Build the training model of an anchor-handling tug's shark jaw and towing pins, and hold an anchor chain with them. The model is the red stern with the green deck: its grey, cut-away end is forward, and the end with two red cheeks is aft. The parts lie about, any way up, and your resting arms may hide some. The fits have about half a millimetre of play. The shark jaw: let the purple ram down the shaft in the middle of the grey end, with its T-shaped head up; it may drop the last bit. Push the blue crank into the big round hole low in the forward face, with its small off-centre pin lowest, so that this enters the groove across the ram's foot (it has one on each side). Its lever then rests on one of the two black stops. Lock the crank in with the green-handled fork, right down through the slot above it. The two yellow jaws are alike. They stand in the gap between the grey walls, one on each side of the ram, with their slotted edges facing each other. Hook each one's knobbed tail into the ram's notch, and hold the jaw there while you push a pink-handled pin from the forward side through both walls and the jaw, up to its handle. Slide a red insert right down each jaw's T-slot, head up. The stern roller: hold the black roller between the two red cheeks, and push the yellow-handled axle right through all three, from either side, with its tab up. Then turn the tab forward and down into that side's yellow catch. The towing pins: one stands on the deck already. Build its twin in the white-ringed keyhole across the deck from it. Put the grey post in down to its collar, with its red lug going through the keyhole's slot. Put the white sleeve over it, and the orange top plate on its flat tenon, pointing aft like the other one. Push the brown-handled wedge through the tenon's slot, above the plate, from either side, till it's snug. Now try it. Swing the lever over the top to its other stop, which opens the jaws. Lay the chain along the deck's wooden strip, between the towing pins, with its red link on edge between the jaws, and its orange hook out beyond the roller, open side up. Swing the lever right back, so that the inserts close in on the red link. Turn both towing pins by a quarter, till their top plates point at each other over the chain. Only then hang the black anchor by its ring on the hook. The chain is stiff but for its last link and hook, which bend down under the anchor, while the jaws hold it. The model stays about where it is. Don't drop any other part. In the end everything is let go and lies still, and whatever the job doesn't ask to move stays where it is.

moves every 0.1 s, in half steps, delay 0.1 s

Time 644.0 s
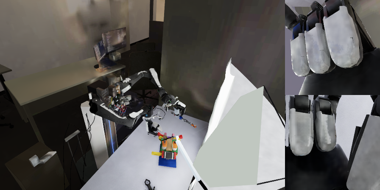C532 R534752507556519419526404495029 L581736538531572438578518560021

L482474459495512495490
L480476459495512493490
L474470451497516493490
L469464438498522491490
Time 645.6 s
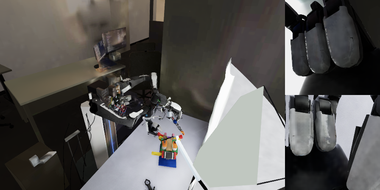C532 R534752507556519419526404495029 L561717503512567427598505521021

L467466425502518490490
L469468426504518491490
L468468423504518493490
L479476448501512494490
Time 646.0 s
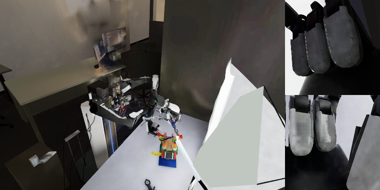C532 R534752507556519419526404495029 L556712490507570428600500510021

L481478447501510496490
L479480438505512497490
L476476425507514497490
L478482444502512498490
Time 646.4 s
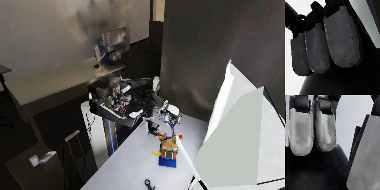C532 R534752507556519419526404495029 L552710480503572431600498502021

L481486447502510500490
L486490450506510501490
L491488449504510501490
L486488450502510500490
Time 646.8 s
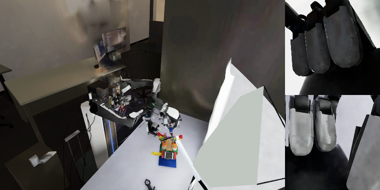C532 R534752507556519419526404495029 L549708471497575434600500495021

L490490463502506500490
L494498472502508500490
L496504479502510500490
L499508485502510500490
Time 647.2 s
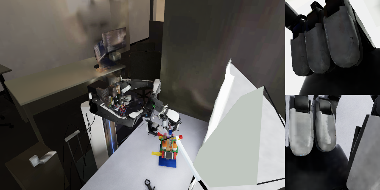C532 R534752507556519419526404495030 L547708465493576436600501490021

L500506492500506500490
L504506499
L507506504
L507506504
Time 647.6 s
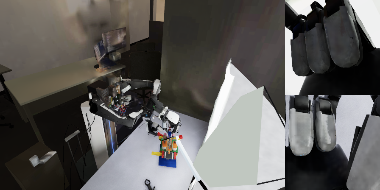C532 R534752507556519419526404495030 L546710463489577437599502485021

L507506506
L505502503
L504498501
L502494498
